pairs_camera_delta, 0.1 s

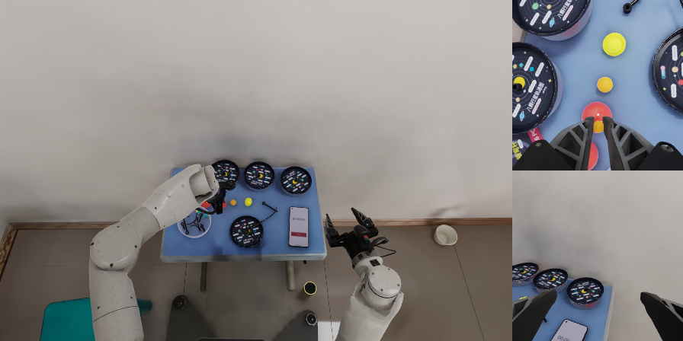R 260 139 1024, -25 -68 69, 97 -22 14, 82. L -130 104 1227, 17 30 94, 27 90 -33, 9. Camera 1197, 2 -50 -87

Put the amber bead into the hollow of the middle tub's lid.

L: position x=+30 y=-14 z=+8 rotation rx=+3.1 ry=+0.2 rz=-8.7 grip=-5
